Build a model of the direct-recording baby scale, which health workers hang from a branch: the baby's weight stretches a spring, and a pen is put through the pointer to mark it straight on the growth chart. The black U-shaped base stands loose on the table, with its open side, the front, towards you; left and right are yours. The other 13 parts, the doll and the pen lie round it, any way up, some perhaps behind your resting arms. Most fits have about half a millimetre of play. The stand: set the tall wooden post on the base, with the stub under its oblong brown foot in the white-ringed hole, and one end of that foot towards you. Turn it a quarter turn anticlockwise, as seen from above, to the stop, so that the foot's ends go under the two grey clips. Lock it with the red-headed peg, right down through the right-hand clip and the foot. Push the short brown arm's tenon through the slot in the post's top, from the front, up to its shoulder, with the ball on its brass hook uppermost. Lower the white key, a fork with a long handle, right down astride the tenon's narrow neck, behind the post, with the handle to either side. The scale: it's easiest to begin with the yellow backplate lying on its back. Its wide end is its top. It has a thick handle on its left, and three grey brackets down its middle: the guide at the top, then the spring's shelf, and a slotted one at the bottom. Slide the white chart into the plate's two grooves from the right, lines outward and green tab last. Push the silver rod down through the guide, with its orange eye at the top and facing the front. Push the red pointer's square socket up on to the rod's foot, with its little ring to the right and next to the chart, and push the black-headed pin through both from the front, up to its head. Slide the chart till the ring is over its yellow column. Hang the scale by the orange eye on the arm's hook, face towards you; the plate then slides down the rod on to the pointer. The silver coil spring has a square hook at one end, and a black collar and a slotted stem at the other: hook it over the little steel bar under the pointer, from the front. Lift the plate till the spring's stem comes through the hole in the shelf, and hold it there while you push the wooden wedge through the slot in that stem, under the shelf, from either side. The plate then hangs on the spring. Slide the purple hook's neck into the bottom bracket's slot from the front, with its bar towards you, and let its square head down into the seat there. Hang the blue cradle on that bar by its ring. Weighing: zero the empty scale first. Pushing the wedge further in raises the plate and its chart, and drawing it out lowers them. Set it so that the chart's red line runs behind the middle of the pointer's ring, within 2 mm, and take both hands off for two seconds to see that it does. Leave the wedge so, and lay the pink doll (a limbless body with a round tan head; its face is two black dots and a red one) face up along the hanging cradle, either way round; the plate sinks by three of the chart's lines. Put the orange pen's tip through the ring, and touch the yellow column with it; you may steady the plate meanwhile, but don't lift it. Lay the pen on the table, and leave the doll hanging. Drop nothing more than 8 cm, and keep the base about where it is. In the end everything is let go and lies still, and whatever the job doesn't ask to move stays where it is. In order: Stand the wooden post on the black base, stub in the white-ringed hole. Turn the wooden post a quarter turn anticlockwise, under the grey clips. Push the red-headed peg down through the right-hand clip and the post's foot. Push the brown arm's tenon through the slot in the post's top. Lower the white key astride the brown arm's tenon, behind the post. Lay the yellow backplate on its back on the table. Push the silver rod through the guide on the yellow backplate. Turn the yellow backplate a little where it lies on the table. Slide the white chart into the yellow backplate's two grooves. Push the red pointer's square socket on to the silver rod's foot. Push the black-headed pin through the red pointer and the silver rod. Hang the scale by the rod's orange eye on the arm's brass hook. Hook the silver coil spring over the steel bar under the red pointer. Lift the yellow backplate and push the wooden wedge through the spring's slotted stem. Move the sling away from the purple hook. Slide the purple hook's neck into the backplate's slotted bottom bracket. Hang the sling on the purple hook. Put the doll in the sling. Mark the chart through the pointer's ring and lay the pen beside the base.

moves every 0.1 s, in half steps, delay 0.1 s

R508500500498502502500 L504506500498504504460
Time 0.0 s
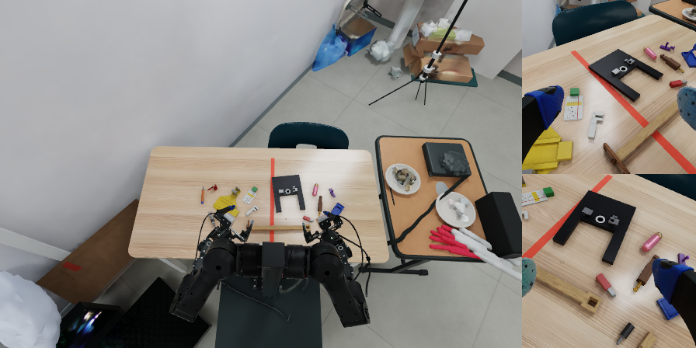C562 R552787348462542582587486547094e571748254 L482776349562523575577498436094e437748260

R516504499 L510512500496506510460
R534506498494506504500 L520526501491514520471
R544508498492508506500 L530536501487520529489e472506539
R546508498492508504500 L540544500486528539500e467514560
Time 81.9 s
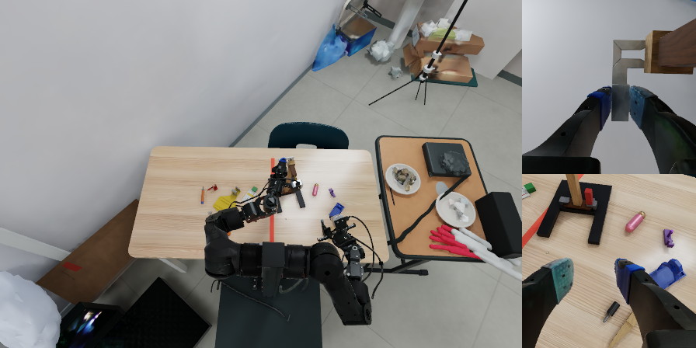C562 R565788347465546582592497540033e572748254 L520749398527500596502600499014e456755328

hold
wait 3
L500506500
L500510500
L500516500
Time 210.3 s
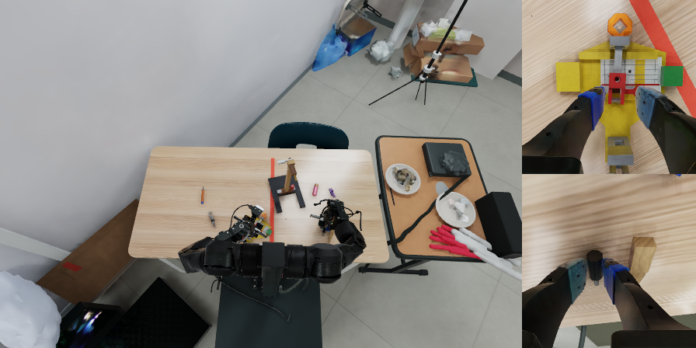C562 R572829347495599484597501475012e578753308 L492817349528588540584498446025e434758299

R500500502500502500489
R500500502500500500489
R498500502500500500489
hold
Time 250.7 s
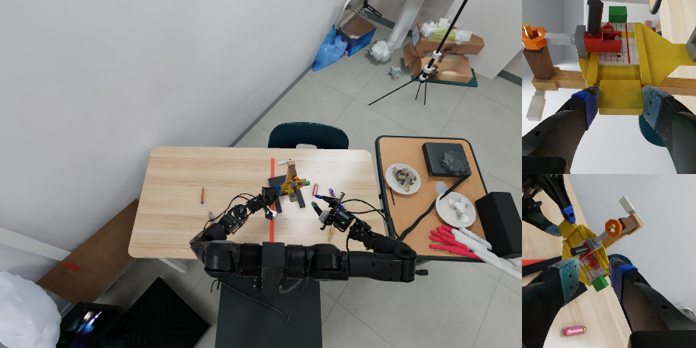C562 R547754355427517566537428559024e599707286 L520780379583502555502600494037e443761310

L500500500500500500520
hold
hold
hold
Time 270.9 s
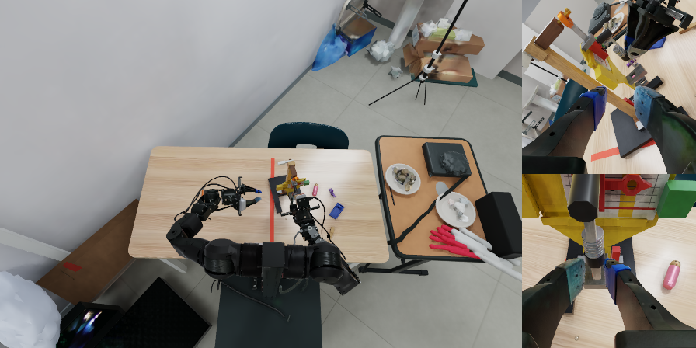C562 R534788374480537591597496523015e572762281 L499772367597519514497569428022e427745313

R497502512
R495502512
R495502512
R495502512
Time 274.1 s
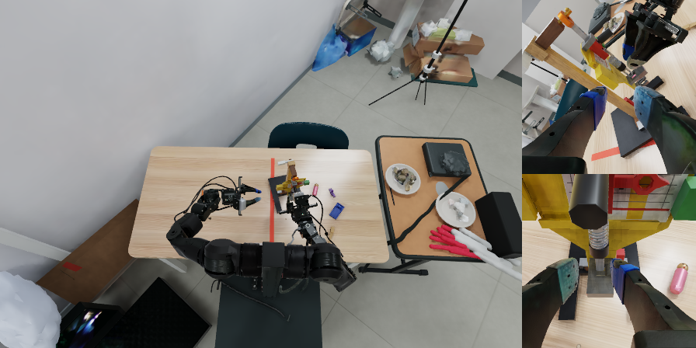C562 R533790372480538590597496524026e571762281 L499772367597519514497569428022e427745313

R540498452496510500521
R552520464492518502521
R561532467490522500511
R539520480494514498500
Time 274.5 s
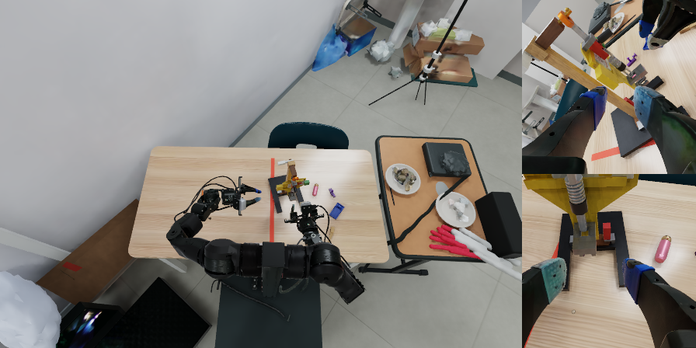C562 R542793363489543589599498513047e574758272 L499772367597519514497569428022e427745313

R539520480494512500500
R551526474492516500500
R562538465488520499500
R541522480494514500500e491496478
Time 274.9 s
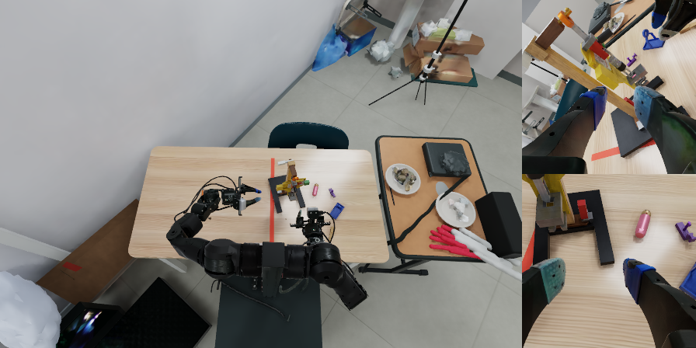C562 R550798358496548588600500504047e575756268 L499772367597519514497569428022e427745313

R541522480494514498500e489496478
R551528474492518500500
R561538465488520501500
R539522478492512500500
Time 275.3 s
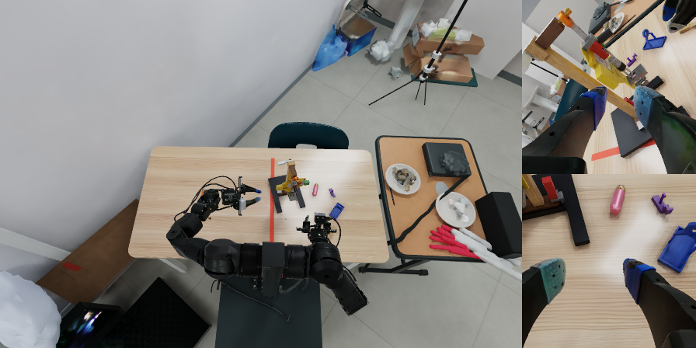C562 R560805352506553584600499493047e574754263 L499772367597519514497569428022e427745313

R539520480494512500500
R551528474492518500500
R562538465488522499500
R539522478494512498500
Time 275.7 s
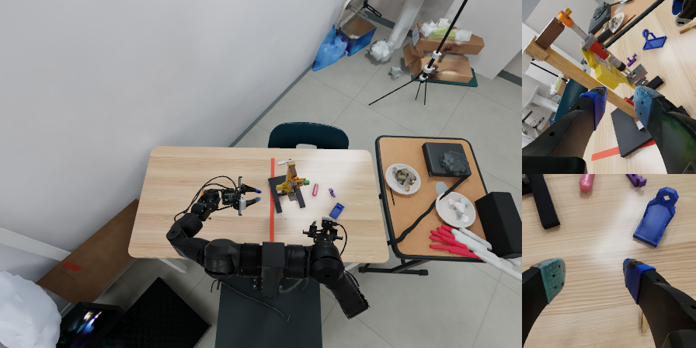C562 R567810347514558580599499484047e573753261 L499772367597519514497569428022e427745313

R535518482496510500500
R537520480494514500500
R541522478492514498500
R531518483494510500500
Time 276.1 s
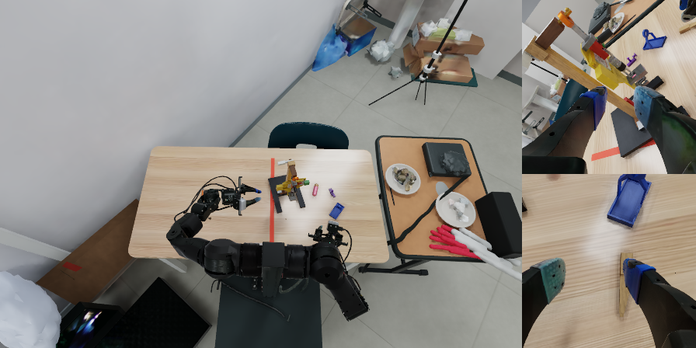C562 R575814343520562576597498476047e573752260 L499772367597519514497569428022e427745313

R527514487496510500500
R522510489498508500500
R516506493
R512508499
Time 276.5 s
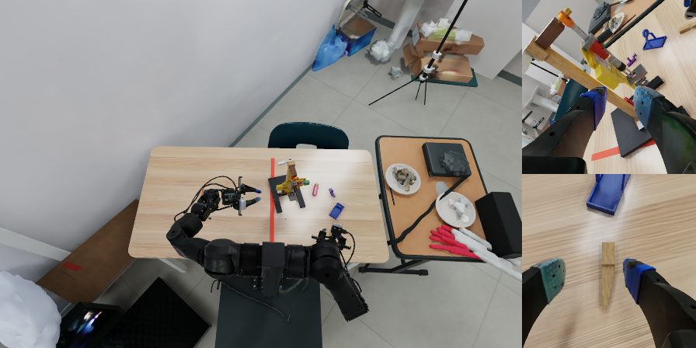C562 R578816341523563574596498472047e572753260 L499772367597519514497569428022e427745313

R508512504
R506512508
R504512510
R502510508
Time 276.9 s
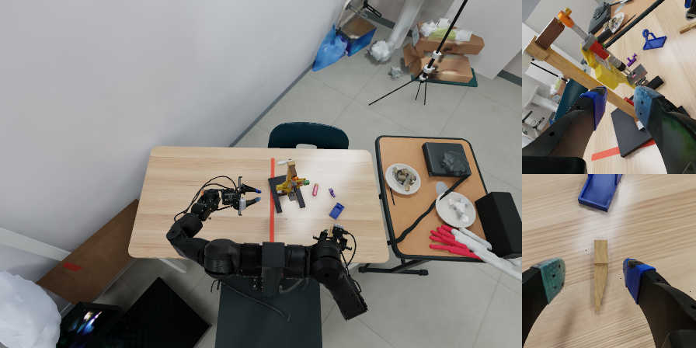C562 R579818342524563574596498471047e572753261 L499772367597519514497569428022e427745313

R500506504
hold
hold
hold
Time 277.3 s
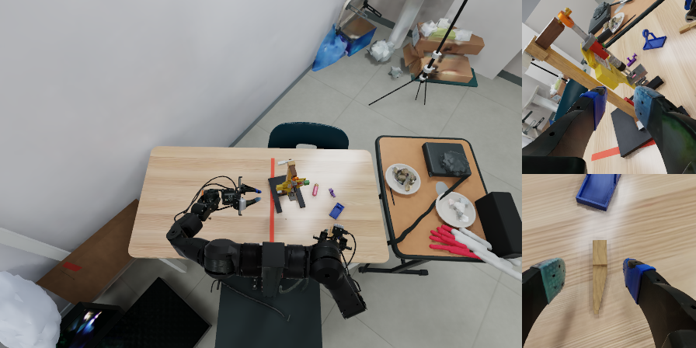C562 R579819342524563574596498471047e572754261 L499772367597519514497569428022e427745313

hold
hold
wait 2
R502512506498496500483
R507524512496494500483
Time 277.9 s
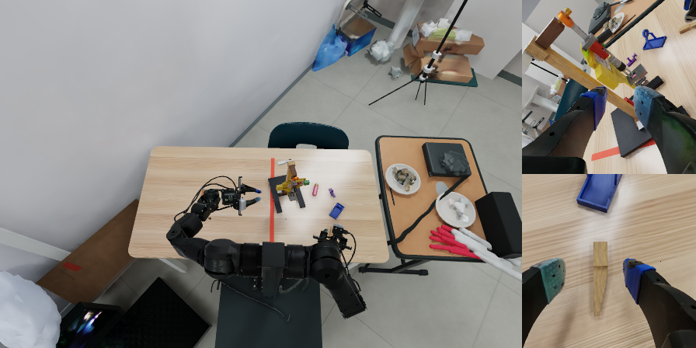C562 R579820343523563574596498472039e572755262 L499772367597519514497569428022e427745313

R509528512496494498490
R506524510
R504520508
R504510504
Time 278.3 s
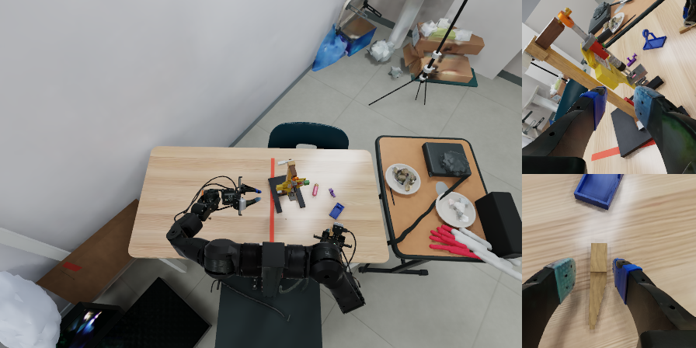C562 R581825345522564574597497474030e572757266 L499772367597519514497569428022e427745313

R502510502
R502512504
R502514506
R502514506
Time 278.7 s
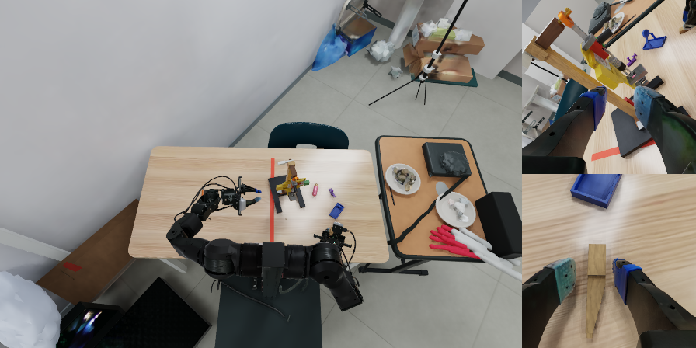C562 R581827346521564574597497474030e571758267 L499772367597519514497569428022e427745313

R502512504
R500506502498498500471
R500502500498498500471
R500500500500498500485
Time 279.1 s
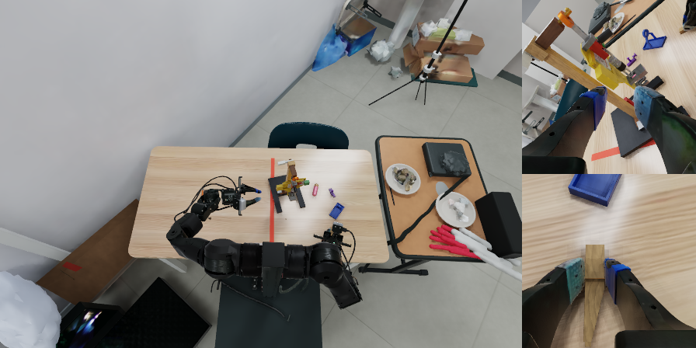C562 R581828346521564574597497475015e570759269 L499772367597519514497569428022e427745313

R500500500500500500486
R500500498498500500486
R502500500498500500486
hold
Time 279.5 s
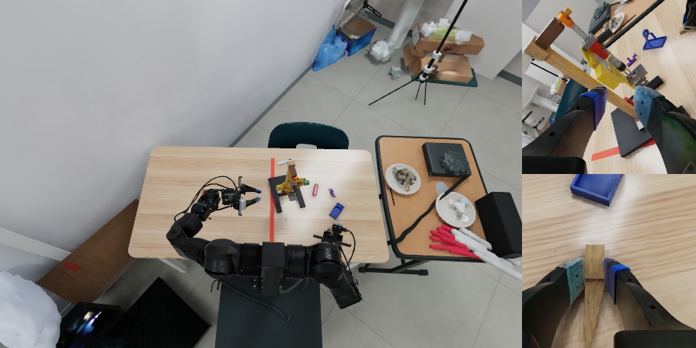C562 R581828347521565574597498475015e571759269 L499772367597519514497569428022e427745313

hold
hold
hold
R496468500500498500490
R494436500500496498490
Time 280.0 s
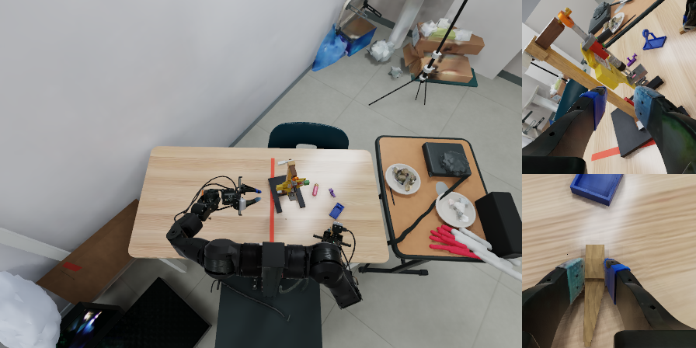C562 R580825346519566573597497477015e572757268 L499772367597519514497569428022e427745313

R478450509504486498490
R465480516506476498490
R459502514504472498490
R459504514502474500490
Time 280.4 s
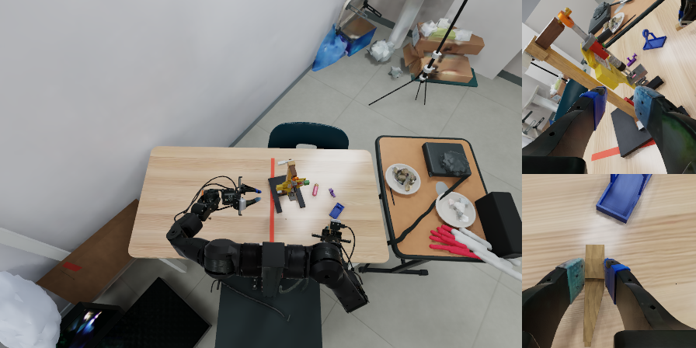C562 R574821348510564576599496489015e575755266 L499772367597519514497569428022e427745313

R474504509502484498490
R490510504502494498490
R498518500
R498520500
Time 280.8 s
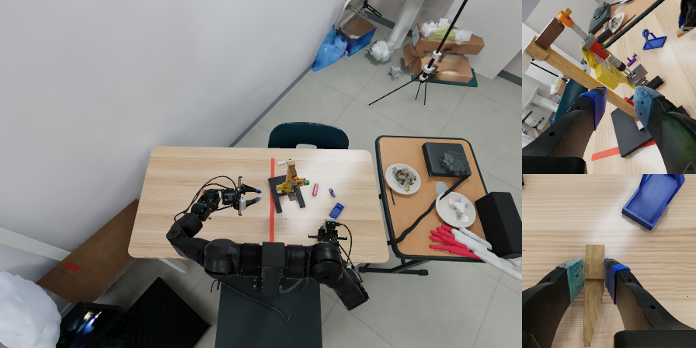C562 R572823349506564577600495496015e575756268 L499772367597519514497569428022e427745313

R498512500
R498510502
R498510502
R496514502
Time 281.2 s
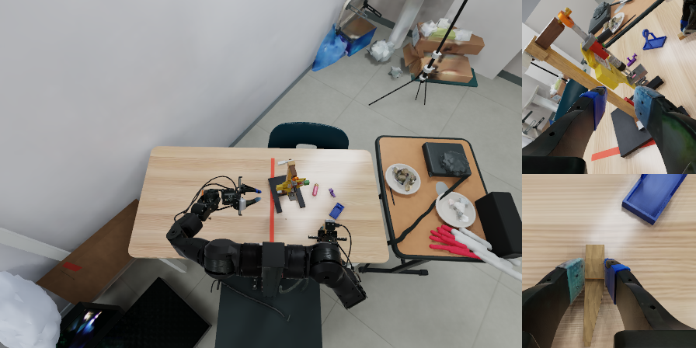C562 R572826349506564577600495496015e574757269 L499772367597519514497569428022e427745313

R498514500
R498510502
R498504502
R496500502
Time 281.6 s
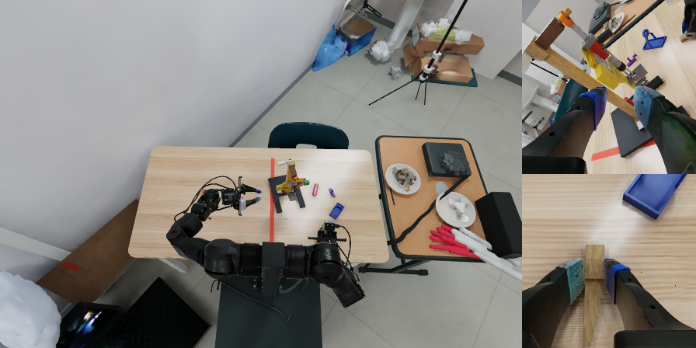C562 R572828349506564576600495496015e573758270 L499772367597519514497569428022e427745313

R496498502
hold
hold
hold
hold
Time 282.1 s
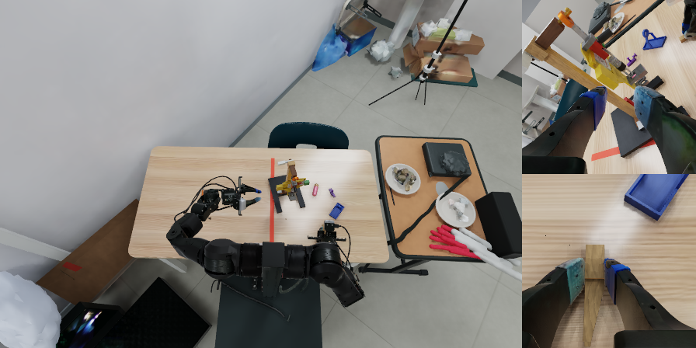C562 R572828349506564577600495496015e573758270 L499772367597519514497569428022e427745313

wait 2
R500500500500500500516
R500500500500500500516
R500500500500500502512
hold
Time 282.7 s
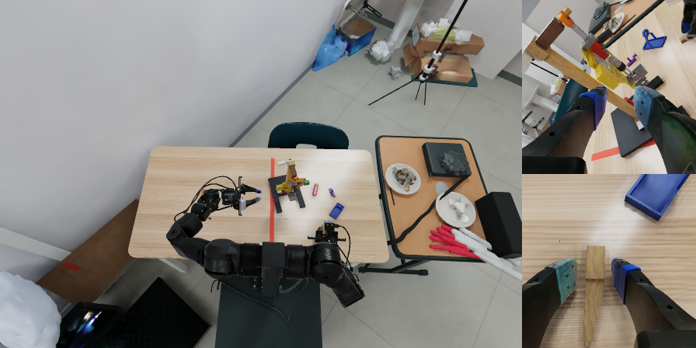C562 R571828349505564577600496497029e573758270 L499772367597519514497569428022e427745313

hold
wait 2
R502490496
R500480492
R499458482496500500500
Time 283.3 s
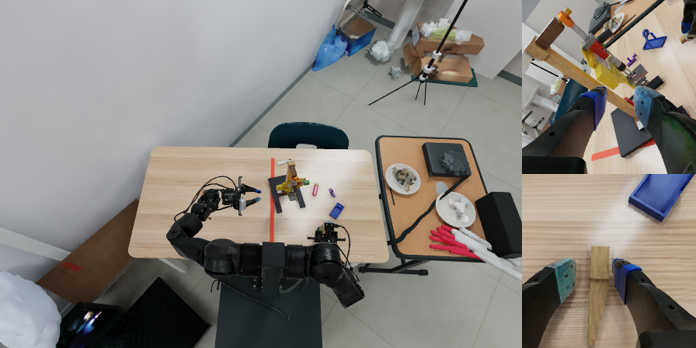C562 R570826349504564577600497497029e574756269 L499772367597519514497569428022e427745313

R501440476492500500500
R500454490464498502518
R498478504438500505518
R499476526436500503510
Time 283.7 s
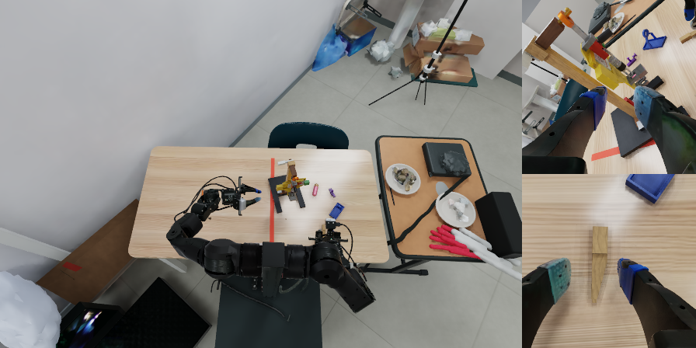C562 R571820345504583556600497497046e580752271 L499772367597519514497569428022e427745313

R497480522432498505500
R497486516428498505500
R505488514428500503500
R503490514436500503500
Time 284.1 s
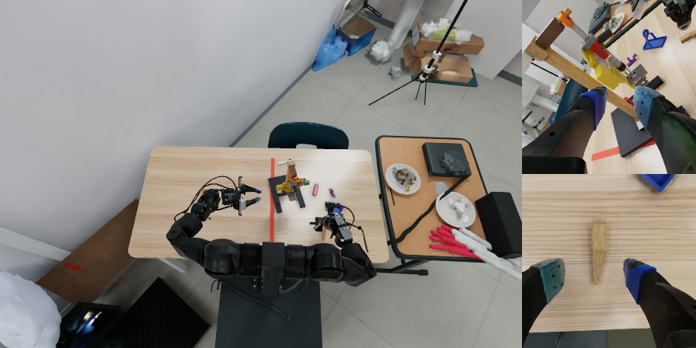C562 R571817348501600507600499498047e582753292 L499772367597519514497569428022e427745313

R501494512442500505500
R502498506454502502500
R502496504464502502500
R504506496474500499500
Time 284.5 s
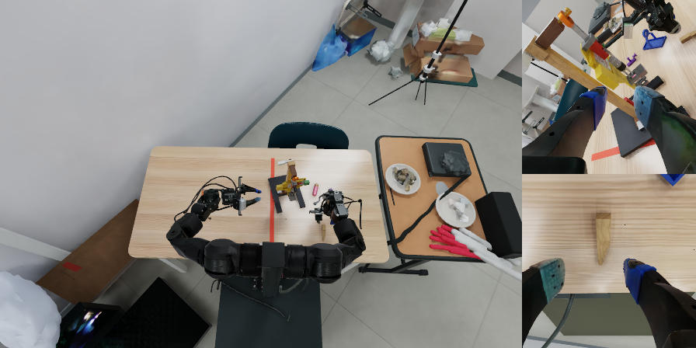C562 R570816350496597474600503497047e577753310 L499772367597519514497569428022e427745313

R510516496484500497500
R502520492490500498500
R502516494e501490512
R500506500e506488508
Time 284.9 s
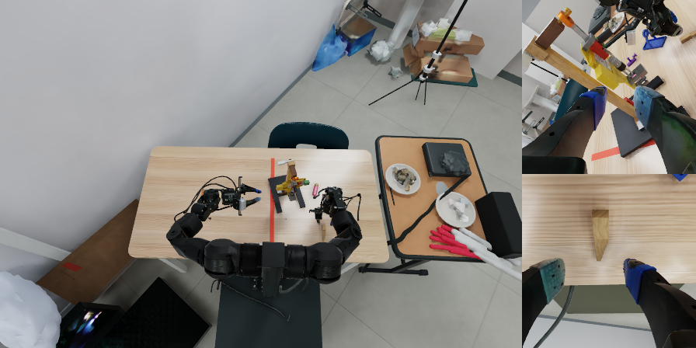C562 R570819350496594467600503496047e575750316 L499772367597519514497569428022e427745313

R506500498
R506500498
hold
hold
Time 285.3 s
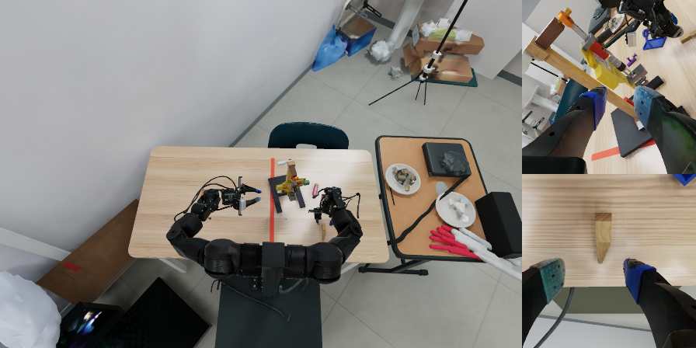C562 R570819350497594467600502497047e576749317 L499772367597519514497569428022e427745313

R506514498500500500482
R508528496500502500482
R506532492498504500490
R500526494
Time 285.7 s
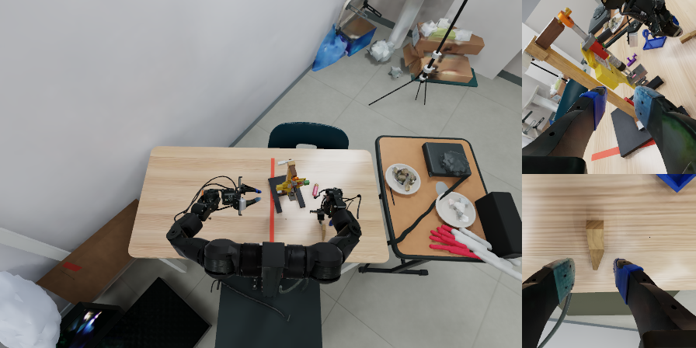C562 R572823349497595468600502495030e574750318 L499772367597519514497569428022e427745313

R502522494
R502514496
R500512496
R500512498
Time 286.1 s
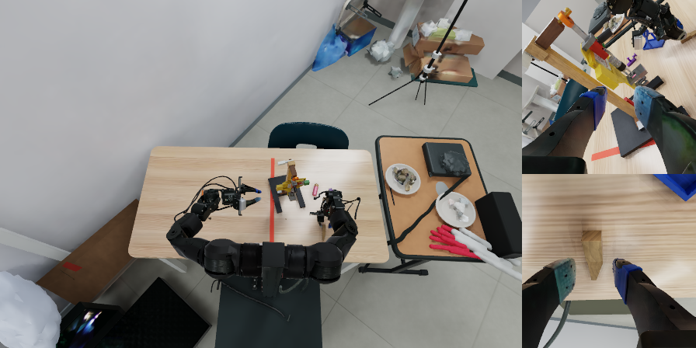C562 R572826349496594467600502494030e572751319 L499772367597519514497569428022e427745313

R498514496e494496510
R500514496e494496510
R504512496
R500508498500498500470
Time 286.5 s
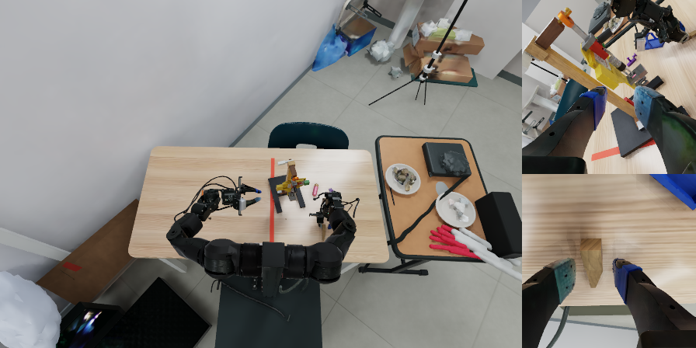C562 R573829348497594467600501494030e571750320 L499772367597519514497569428022e427745313

R498502500500498502470
R498500500500500502485
R500500500500500500486
R498500500500500500486
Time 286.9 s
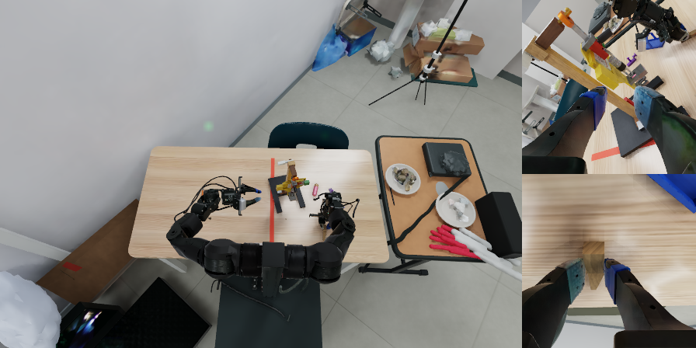C562 R573829348497594467600502495015e571751320 L499772367597519514497569428022e427745313

R498500500500500502486
hold
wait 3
R500490500 L504502502506498502540
R500480500 L506504504512496501540
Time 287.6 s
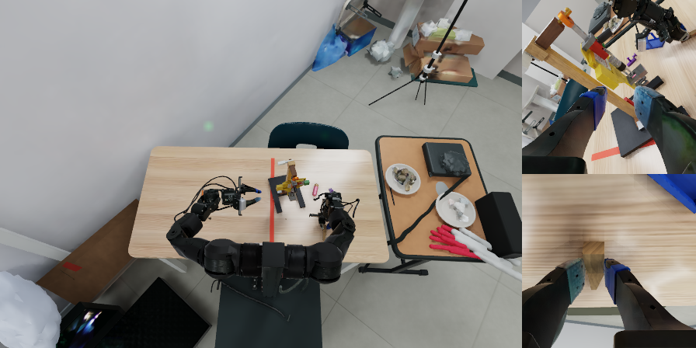C562 R572829348496594467600503495015e572750320 L499772367597519515498570429036e427745312

R498460502502500502490 L514510505524490503526
R496444504504502504490 L520518507534484506507
R485450523519516521490 L530520507546480506500
R474464539532528539490 L537522512554476506500
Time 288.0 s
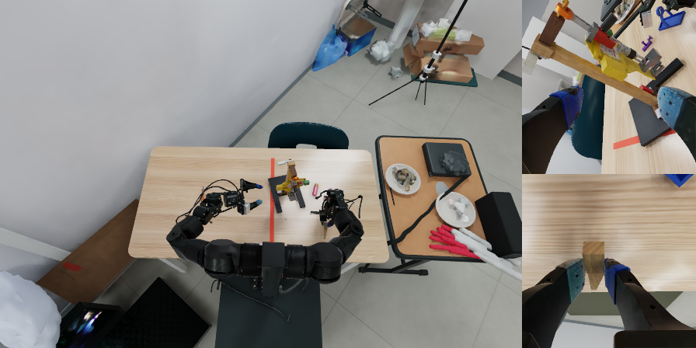C562 R570819351483596476598514488015e579748314 L502776371592517535501589455062e428748310

R478470545538536542490 L536522508548478504500
R478470545540536542490 L530518507542480504500
R476468545540536544490 L524514503534484502500
R476468545540536544490e494532450 L522514501526488501500
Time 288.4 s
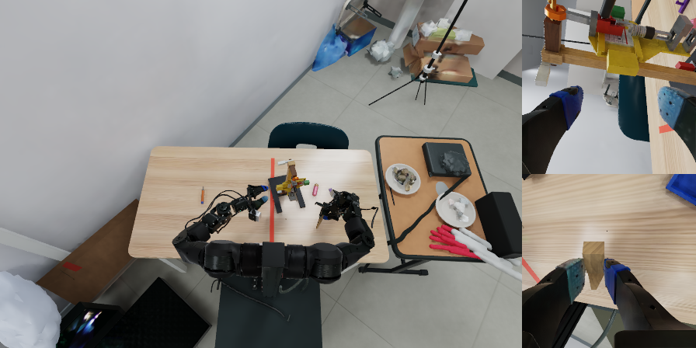C562 R566813360455589507585546473015e583749306 L507778373587508549502598482062e431753308

R476468547540536544490e472548453 L514514503518490503500
R474466549540536546490 L512512503514490503500
R476466549540538546490 L508508502510494502500
R478466547540540546490 L508508498506498500500
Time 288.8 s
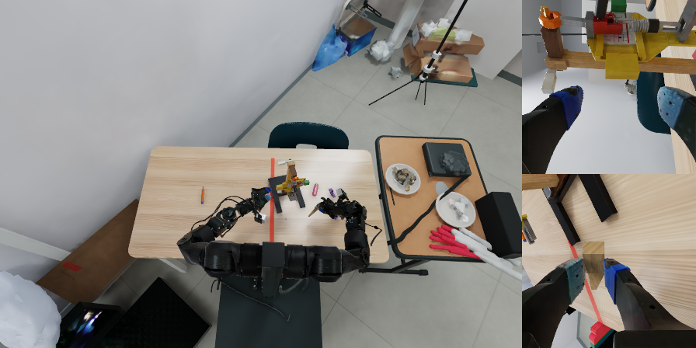C562 R561806370436563544558577474015e577757299 L510779375583503555500600494062e434755308

R478470543538538548490 L502508498
R480470543538538548490 L502506498
R484474539532532541490 L502504498
R485480531526526533490 L504504498
